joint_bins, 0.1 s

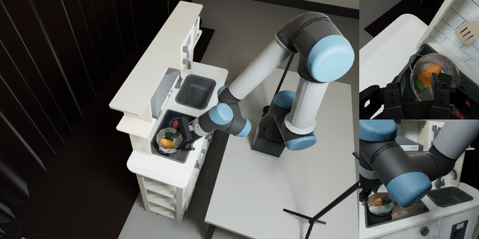R joints -154 -80 140 -184 -100 -18, 400 299 115, 57 9 -81, 56 -77 30, 40. Camera 180 884 1077, 20 -58 -79, -94 -34 1

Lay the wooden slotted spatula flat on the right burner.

127 135 126 113 125 136 120
